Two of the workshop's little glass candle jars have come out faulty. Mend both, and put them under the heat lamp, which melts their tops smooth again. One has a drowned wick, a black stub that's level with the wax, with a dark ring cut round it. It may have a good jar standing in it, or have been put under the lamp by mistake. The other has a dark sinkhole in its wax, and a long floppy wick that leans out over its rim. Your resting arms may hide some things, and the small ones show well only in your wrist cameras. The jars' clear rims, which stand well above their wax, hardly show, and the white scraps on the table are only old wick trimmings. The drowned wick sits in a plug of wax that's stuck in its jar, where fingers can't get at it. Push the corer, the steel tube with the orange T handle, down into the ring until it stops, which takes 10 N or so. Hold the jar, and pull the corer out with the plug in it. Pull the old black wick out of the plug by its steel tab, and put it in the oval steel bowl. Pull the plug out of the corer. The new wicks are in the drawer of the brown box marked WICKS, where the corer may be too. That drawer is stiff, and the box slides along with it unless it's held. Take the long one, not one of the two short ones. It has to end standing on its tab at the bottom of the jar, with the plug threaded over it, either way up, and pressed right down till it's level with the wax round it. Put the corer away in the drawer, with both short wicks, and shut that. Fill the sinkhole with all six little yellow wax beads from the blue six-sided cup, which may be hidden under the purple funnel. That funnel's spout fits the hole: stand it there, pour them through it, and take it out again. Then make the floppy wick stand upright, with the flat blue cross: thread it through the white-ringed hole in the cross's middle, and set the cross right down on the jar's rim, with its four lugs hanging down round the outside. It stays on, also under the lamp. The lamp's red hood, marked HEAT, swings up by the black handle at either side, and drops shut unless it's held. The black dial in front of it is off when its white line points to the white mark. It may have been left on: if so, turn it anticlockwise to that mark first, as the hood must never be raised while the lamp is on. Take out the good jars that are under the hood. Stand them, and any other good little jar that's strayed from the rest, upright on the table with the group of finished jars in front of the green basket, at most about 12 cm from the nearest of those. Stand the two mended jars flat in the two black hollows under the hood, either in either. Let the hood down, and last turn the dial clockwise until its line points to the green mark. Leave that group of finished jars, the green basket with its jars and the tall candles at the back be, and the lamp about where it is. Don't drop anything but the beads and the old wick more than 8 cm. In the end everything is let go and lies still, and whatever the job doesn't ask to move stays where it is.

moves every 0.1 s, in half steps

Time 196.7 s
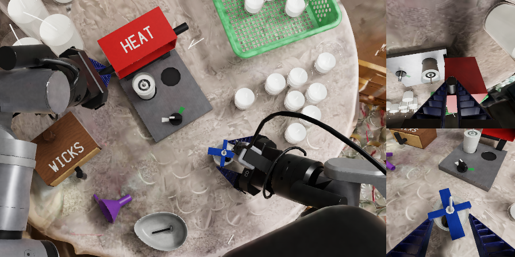C578 R515750289427560533541500591062e621673252 L453727330522590539449477583017e435659236

R492506502500500500460
R496502500500500500460
R498500499500500500460
R498500499500500500460
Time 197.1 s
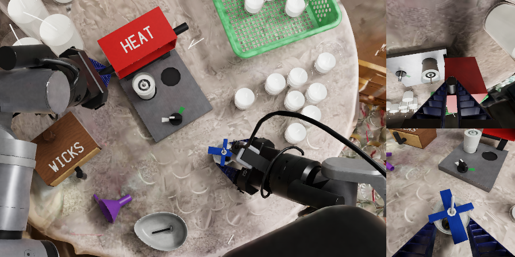C578 R514751290427560533542500591047e620674252 L453727330522590539449477583017e435659236

R500500500500500500460
R500500500500500500460
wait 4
R500492500
R500484500
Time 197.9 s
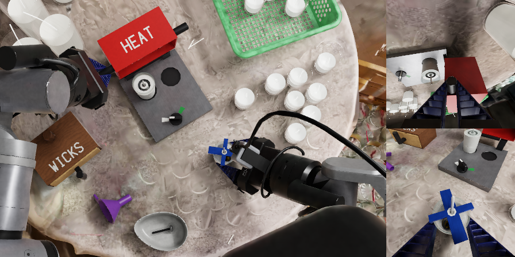C578 R514751290427560533542500591047e620673252 L453727330522590539449477583017e435659236

R493464512
R486446524500496500490
R468442553502492501490
R458448573501490503490
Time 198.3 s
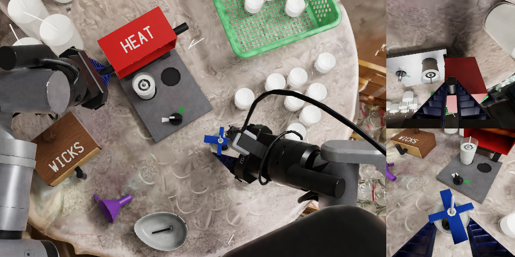C578 R510741296426561530539501592047e620668264 L453727330522590539449477583017e435659236

R456464588503488502490
R458480594504488500490
R460502590503488499490
R462516587503490499490
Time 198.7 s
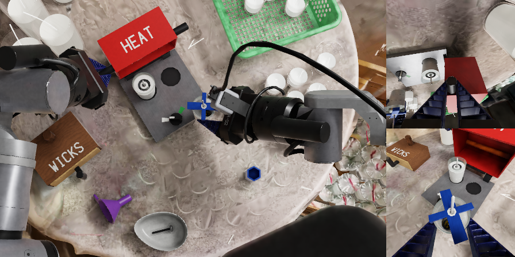C578 R502739314424560524531501595047e611661282 L453727330522590539449477583017e435659236

R474520562503494499490
R483518539503496499490
R492512516
R496502507
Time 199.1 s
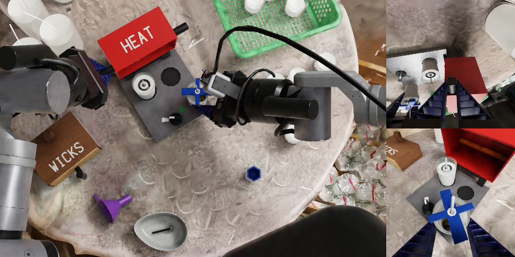C578 R499742321424560523529500596047e604659288 L453727330522590539449477583017e435659236

R497496501
R496496500
R496496500
R497496501
hold
R498498499
R498498499
R498498499
R498498499
R498498499
hold
R491498506
R486498512
R472500527
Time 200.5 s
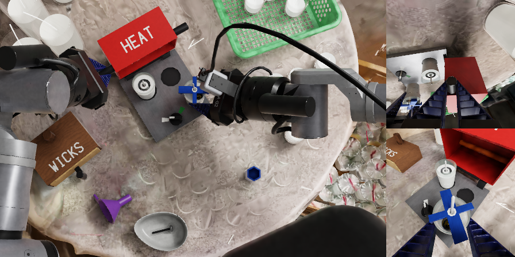C578 R497742323423560523529500596047e601659290 L453727330522590539449477583017e435659236

R461500537
R460500543
R464500541
R475500529
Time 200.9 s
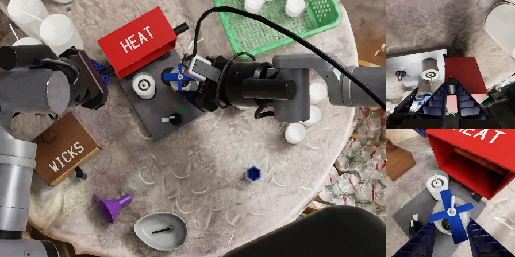C578 R490742329423560523528500596047e592657295 L453727330522590539449477583017e435659236

R478500524
R479502523
R480500521
R484498518
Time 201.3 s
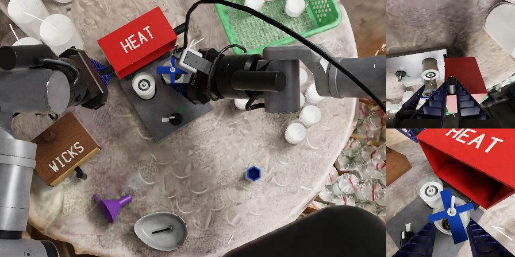C578 R485743334423560523528500596047e586655297 L453727330522590539449477583017e435659236

R489500514
R495500509
R496504507
R491508506
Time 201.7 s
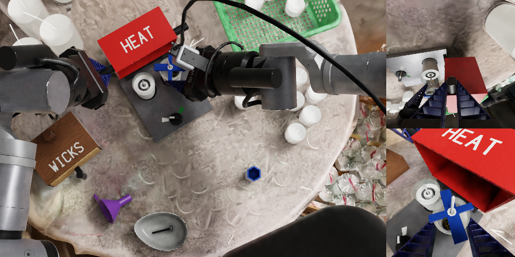C578 R484743335423560523528500596047e583654298 L453727330522590539449477583017e435659236

R490508508
R496506507
R500506504
R499504502
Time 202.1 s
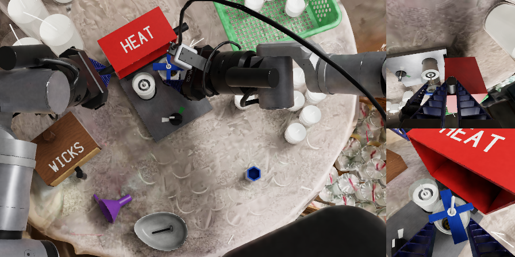C578 R483745336423560523528499596047e581655298 L453727330522590539449477583017e435659236

hold
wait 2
R500502500
hold
R502504501498500499490
